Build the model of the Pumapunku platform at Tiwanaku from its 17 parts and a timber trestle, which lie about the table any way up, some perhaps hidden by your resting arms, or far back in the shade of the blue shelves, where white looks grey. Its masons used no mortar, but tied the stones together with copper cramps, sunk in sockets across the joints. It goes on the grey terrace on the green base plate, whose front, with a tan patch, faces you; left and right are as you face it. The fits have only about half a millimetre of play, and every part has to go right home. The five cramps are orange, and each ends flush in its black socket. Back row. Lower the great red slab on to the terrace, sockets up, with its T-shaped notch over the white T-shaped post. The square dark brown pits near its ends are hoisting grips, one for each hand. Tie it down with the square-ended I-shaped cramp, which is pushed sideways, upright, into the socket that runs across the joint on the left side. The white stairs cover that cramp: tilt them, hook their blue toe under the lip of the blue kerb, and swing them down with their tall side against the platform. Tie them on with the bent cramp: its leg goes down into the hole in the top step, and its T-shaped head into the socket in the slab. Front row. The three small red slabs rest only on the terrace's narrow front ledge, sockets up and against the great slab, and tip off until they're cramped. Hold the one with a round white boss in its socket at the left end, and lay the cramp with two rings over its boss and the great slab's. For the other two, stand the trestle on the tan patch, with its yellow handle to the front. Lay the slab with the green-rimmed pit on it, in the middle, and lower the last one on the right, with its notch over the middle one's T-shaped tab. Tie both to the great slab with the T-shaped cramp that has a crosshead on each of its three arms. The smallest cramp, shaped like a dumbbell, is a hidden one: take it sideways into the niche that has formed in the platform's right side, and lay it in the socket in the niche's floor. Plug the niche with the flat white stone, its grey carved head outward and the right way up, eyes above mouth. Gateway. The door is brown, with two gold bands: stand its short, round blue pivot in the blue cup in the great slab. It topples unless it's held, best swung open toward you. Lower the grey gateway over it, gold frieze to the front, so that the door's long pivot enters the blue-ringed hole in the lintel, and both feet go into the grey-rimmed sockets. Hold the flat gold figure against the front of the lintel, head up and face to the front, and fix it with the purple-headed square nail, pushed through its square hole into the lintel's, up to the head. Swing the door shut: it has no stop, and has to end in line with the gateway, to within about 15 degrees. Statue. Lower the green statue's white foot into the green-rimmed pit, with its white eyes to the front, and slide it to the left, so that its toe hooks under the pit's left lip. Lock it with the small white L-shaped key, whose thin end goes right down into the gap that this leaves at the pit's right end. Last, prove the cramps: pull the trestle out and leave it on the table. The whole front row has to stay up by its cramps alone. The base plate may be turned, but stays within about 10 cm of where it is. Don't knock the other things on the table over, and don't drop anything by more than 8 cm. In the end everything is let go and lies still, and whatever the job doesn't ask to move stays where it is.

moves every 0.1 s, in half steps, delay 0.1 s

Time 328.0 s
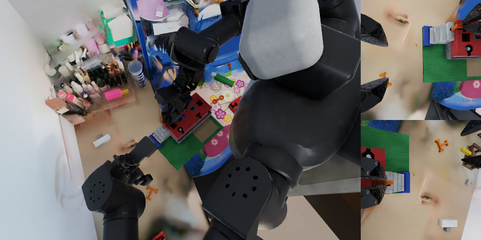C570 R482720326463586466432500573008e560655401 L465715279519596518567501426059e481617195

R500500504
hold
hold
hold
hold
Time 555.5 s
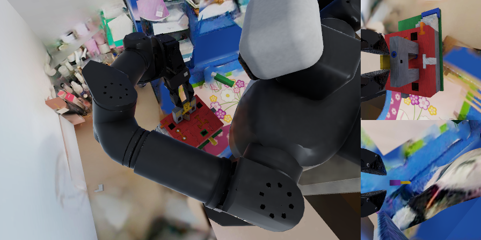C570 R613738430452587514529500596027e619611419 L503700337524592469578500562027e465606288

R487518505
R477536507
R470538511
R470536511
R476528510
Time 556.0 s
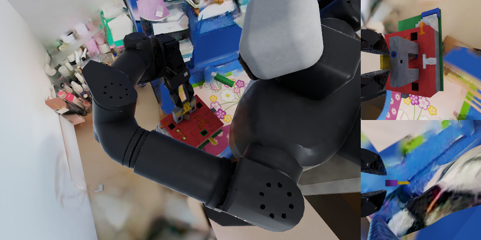C570 R610746431452587514529501596027e622613417 L503700337524592469578500562027e465606288

R480518510
R489508505502498499472
R496502502500498500472
R498500501500500500482
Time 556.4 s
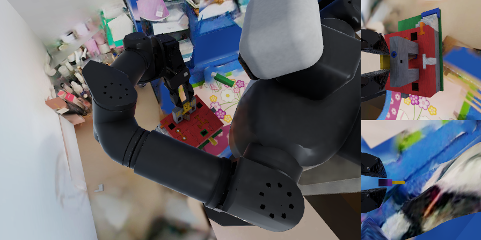C570 R607749432452587514528500596016e625614416 L503700337524592469578500562027e465606288

R499500503500502500487
R500500500500500500487
R499500498500500500487
hold
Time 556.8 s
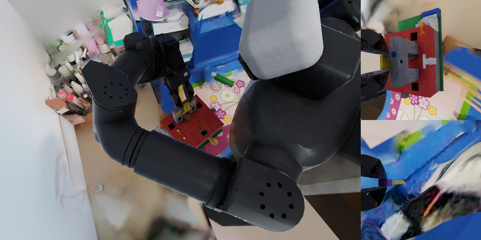C570 R607749432452587514528500596014e624614416 L503700337524592469578500562027e465606288

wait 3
R500476500
R500452500
R487450466489502505490
R472454431479508513490
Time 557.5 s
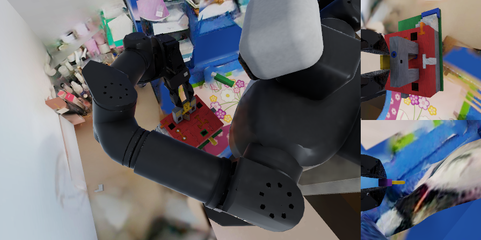C570 R605742432450585514529501596014e619611419 L503700337524592469578500562027e465606288

R449464407473510518490
R433474402471512522490
R424474402470512524490
R423472405469512522490
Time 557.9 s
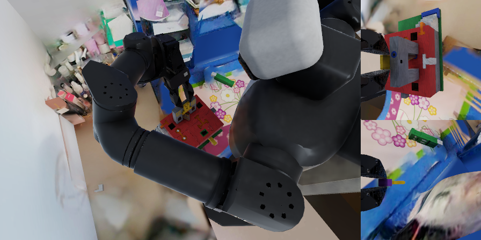C570 R594735413439580502534524591014e616610420 L503700337524592469578500562027e465606288

R419468406469514522490
R418466405468514521490
R420466404468514521490
R417464407468514521490
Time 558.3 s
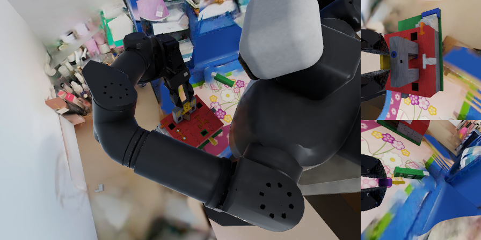C570 R578729393428569491537549579014e619611419 L503700337524592469578500562027e465606288

R418464409468514521490
R417462410467514523490
R417458410467514523490
R416456413466514522490
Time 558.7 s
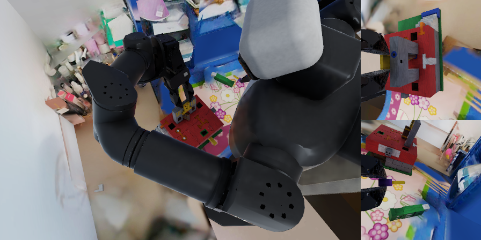C570 R562722374418554483535571561014e626615415 L503700337524592469578500562027e465606288

R416454413466512522490
R419454415469512522490
R417452416468512521490
R418452418465512520490
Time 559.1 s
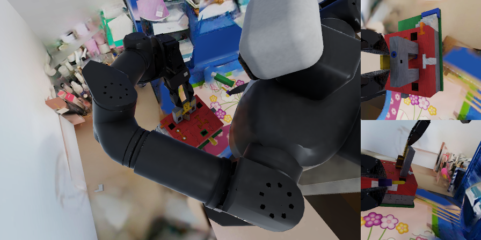C570 R546713354410538479528588538014e638624404 L503700337524592469578500562027e465606288

R416452422465512520490
R417456421465512520490
R413454425467514519490
R411456426466512517490
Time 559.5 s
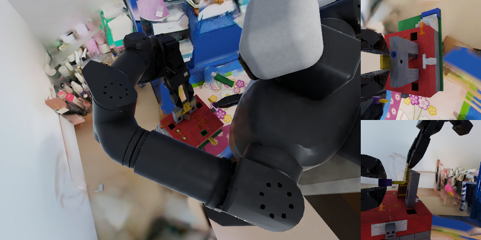C570 R529704337404520479517598512014e646639388 L503700337524592469578500562027e465606288

R417468437471508517490
R423480449476508514490e484574414
R450506480486506507490e484548445
R475530508
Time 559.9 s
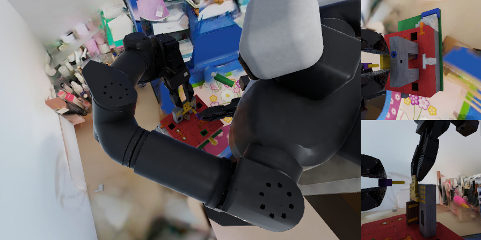C570 R513699324402506482507599492014e644654372 L503700337524592469578500562027e465606288

R490526512
R496506504
hold
hold
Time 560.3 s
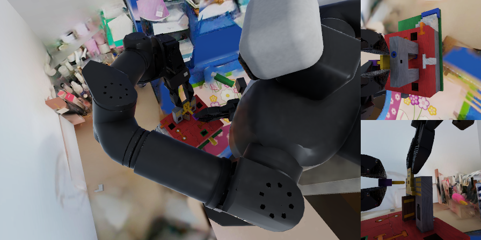C570 R511702325402505483507599491014e643657370 L503700337524592469578500562027e465606288

R496500502
R494502505501500502490
R493502508
R493502508
R494502505
R495502507
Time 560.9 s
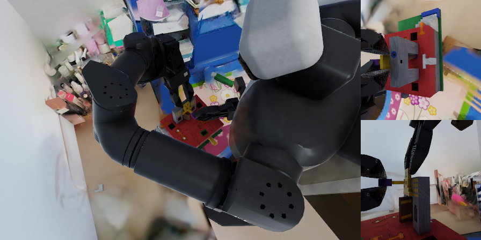C570 R510702327402505483506599491014e642658370 L503700337524592469578500562027e465606288

R495502507
R496502506
R496502506
R495502507
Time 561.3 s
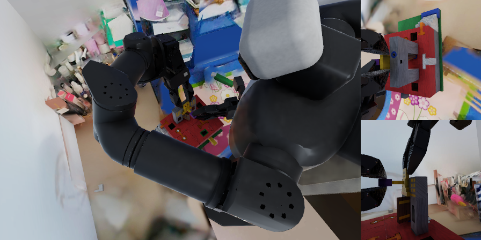C570 R509702327402505483506599491014e641658371 L503700337524592469578500562027e465606288

R495502507
R494502510
R492502511
R494502510
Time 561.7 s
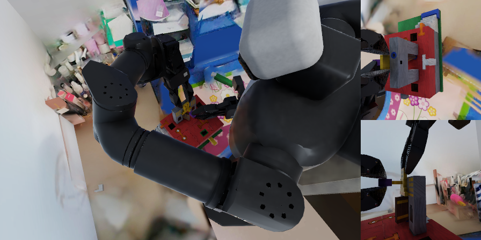C570 R508703328402505483506599491014e641658371 L503700336524592469578501562027e465606288

R498500505
R498500505
R497500504
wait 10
L500500500500500500514
L500500500500500500507
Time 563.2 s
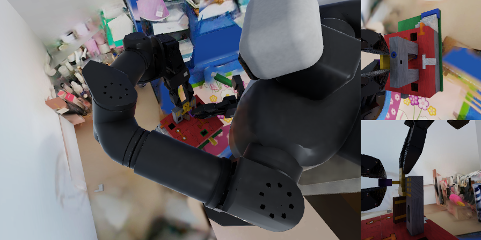C570 R508703329402505483506599491014e641658372 L503700337524592469578501562028e465606288

L500500500500500500505
hold
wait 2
R497500504 L498490501
R496500506 L496480504
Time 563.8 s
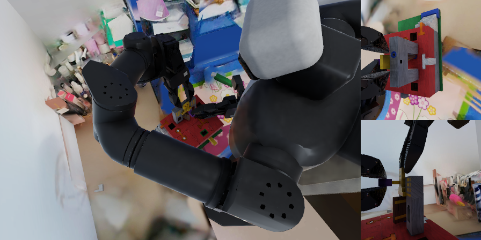C570 R508703329402505483506599491014e641658372 L503700337524592469578500562034e465606288

R495500507 L490468512
R494500510 L489460514
R494500510 L491464513
R494500510 L492472511e506474508
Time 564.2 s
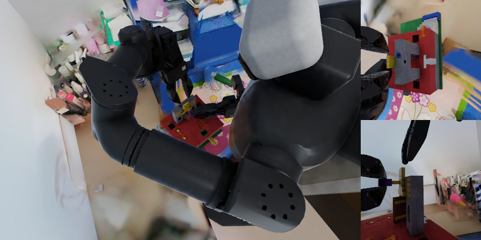C570 R508703329402505482507599491014e640658372 L501693339524592469578500563034e465603288

R496500509 L496486504e505480506
R496500511 L496498500
R496502511
R496502509
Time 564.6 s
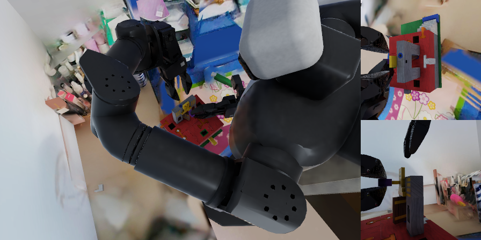C570 R507703329402505482506599491013e640658372 L501691340524592470578500563034e466600289

R496500509
R496500511
R496500511
R496502511
R496502509
R496500509
R496500511
R496502511
R496502509
R498500505500500500490
R502500504
R501500502502498499490
R503500501
R499500503
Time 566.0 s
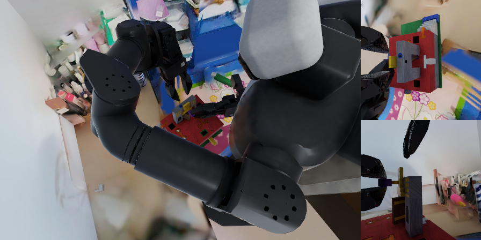C570 R507703329402505481507599491014e640658373 L501691340524592469578500562034e466600289

R496500506
R496500509
R495500507
R496500506
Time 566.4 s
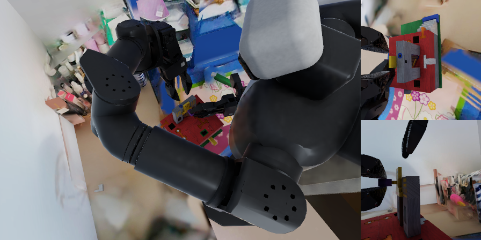C570 R507703330402505481507599491014e640658373 L501691340524592469578500562034e466600289

hold
hold
hold
R502500499501498502490
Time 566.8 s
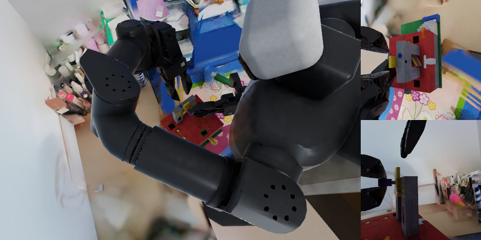C570 R506703331402505481507599491014e640658374 L501691340524592469578500562034e466600289

R502502499
R499502503
R496502506
R495502507
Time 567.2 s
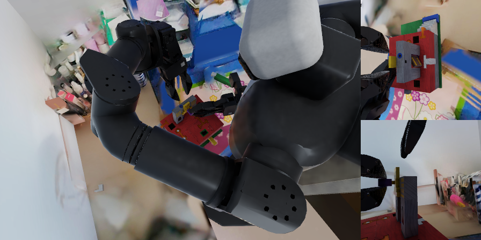C570 R506703331402505480506599491014e639658374 L501691340524592469578500562034e466600289

R495502507
R495502507
R495502507
R496502506
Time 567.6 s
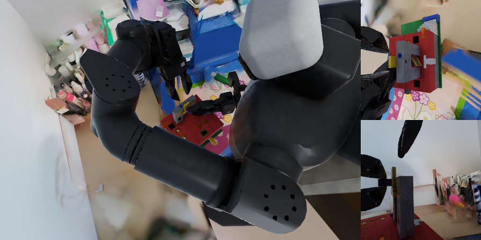C570 R505703332402504480506599491014e639659375 L501691340524592469578500562034e466600289

R497502504
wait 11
R500502500501500502490
R500504500504500503490
R502504499
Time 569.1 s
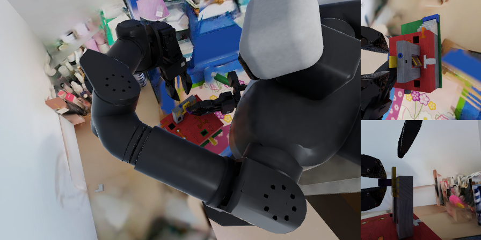C570 R505703332402504479505600492014e638659375 L501691340524592469578500562034e466600289

R503504496504500503490
R503504496504500504490
R503504496
R503504496504500503490
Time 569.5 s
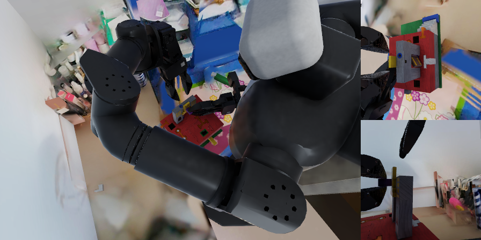C570 R505703332402502479503600495014e638659374 L501691340524592469578500562034e466600289

R503506496506500504490
R503506496
R503504496504500503490
R503504496504500503490
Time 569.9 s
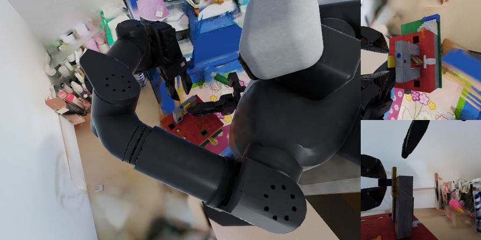C570 R506704331402500479501600498014e638660374 L501691340524592469578500562034e466600289

R503506496504502503490
R502504499
R502502499
R502502499500500500514
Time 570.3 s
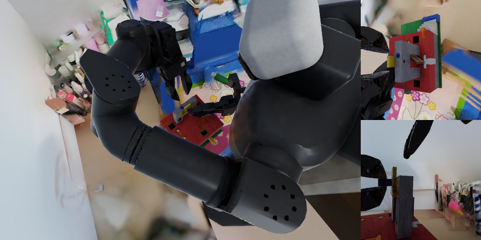C570 R506704331402499480499600500013e638660373 L501691340524592469578500562034e466600289

R502502499500500500506
hold
hold
hold
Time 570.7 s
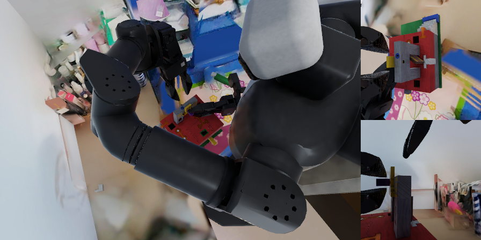C570 R506704331402499480499600500019e638660372 L501691340524592469578500562034e466600289

hold
R513500500
R524500504
R539500507
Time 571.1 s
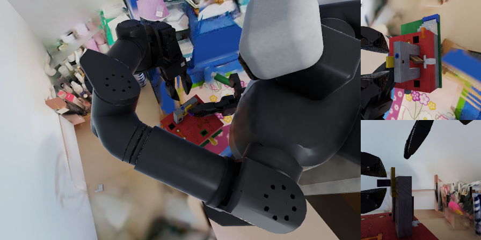C570 R508704331402499480499600500019e639660373 L501691340524592469578500562034e466600289

R547498510
R542502508
R533502508
R518500504
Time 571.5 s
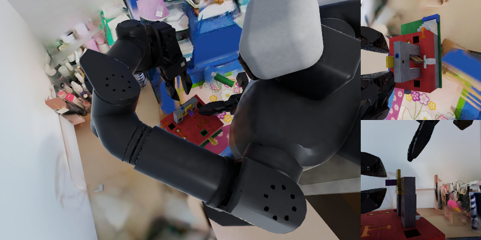C570 R516704333402499480499600500019e642655375 L501691340524592469578500562034e466600289

R505500502
hold
hold
L504502504498488496466
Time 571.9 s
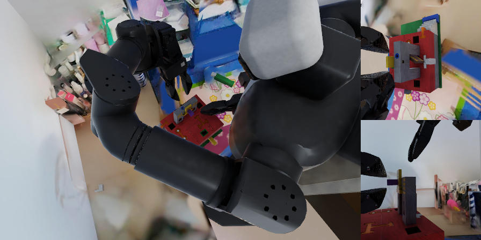C570 R517705333402499480499600500019e643654376 L501691340524592469578500562034e466600289

L506506508496474493466
L506512513492458488477
L508514516489448483495
L504518521487442482500
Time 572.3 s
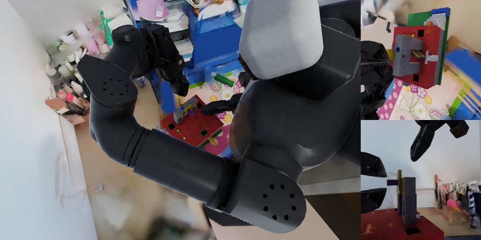C570 R517704333402499480499600500019e643654376 L503692343537589473562498578000e465602287

L500520522485438483500
L497522521485438483500
L494520519482440482500
L493522517479442481500
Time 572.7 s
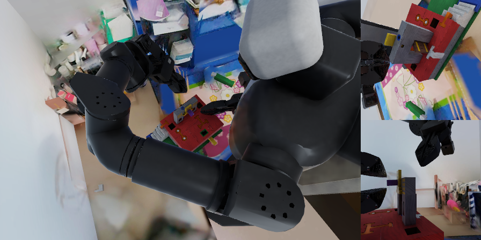C570 R517704333402499480499600500019e643654376 L504695348558580485522502598000e462607282

L491524518479442481500e488538468
L488526515478442482500e489540465
L489522514477442480500
L486522512474446479500
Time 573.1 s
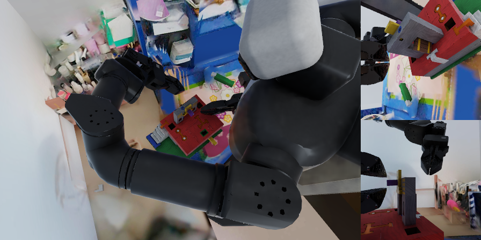C570 R517704333402499480499600500019e643654376 L502700352571570502480518596000e460613276

L482524509472446480500
L479526506471446483500
L476526501470448481500
L475526495468448480500
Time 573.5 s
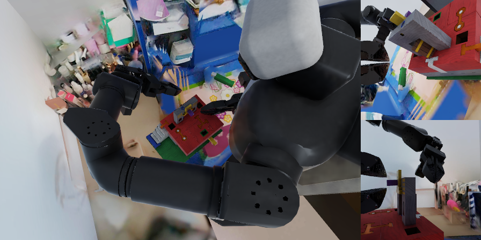C570 R517704333402499480499600500019e643654376 L499705354577562518449541576000e459618272

L475526490465448480500
L475522486465450480500
L474520479464452478500
L475516472463454476500
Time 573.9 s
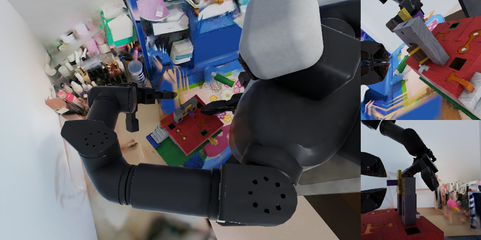C570 R517704333402499480499600500019e643654376 L494710352576556532436566539000e458621268

L475514468461456477500
L475510459461456475500
L476506452461458475500e497516459
L480502447462462474500
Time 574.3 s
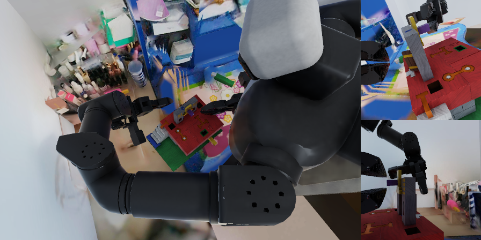C570 R517704333402499480499600500019e643654376 L490713345574553540443582496000e458623262

L487494453467464470500
L507514479479478481500
L528536502489490492500
L541534515496498496500
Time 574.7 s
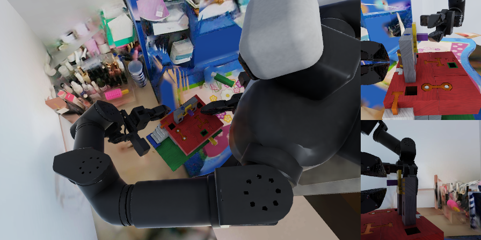C570 R517704333402499480499600500019e643654376 L489715338574550546460586470000e458627257

L537532515
L529518512
L526508507499502498500
L516500505
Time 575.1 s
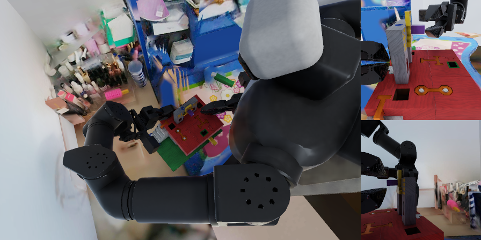C570 R517704333402499480499600500019e643654376 L496720341574550545461586468000e459631259

L508498503
hold
hold
L507498501499504498500
L512498501496508497500
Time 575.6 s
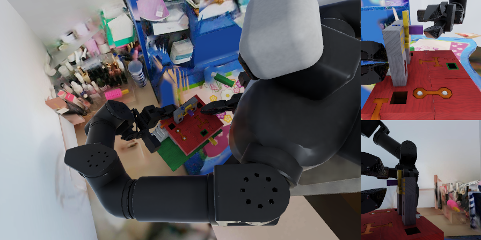C570 R517704333402499480499600500019e643654376 L498720341575550544461586468000e460631261

L512500501496510496500
L507500501496510496500
L504502500495510498500
L504502500495508498500
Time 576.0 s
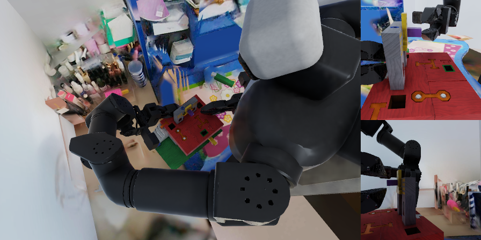C570 R517704333402499480499600500019e643654376 L500720341579549537461587469000e461631267

L504502500496508497500
L505502497496508497500
L508502498496508497500
L508502498496508497500
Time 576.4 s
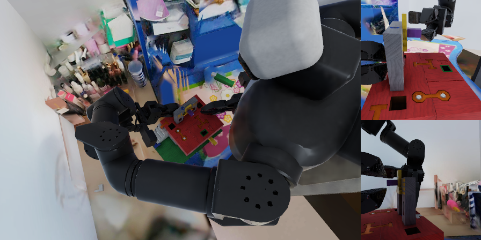C570 R517704333402499480499600500019e643654376 L501720341582548531461587469000e463632273

L506502499496506497500
L504502498496504497500
L503500496496506497500
L505500497496506497500
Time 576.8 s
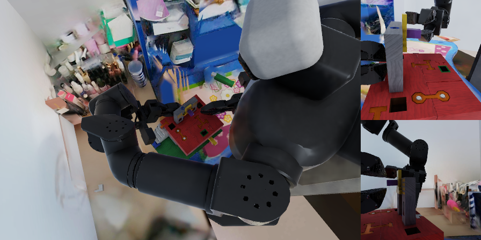C570 R517704333402499480499600500019e643654376 L502720341584547527461587469000e465632278

L506500499496506500500
L504500496496506500500
L504498498496506497500
L501500497e509512509
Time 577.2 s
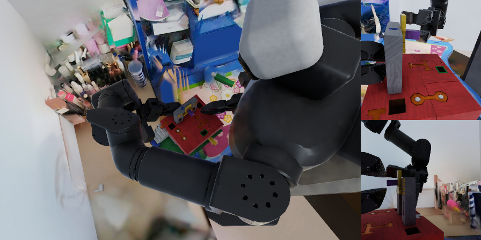C570 R517704333402499480499600500019e643654376 L503720341586547522461587469000e467633282

L504500498497504499500e507512505
L504496503
L504496503499502498500
L504496498498504496500
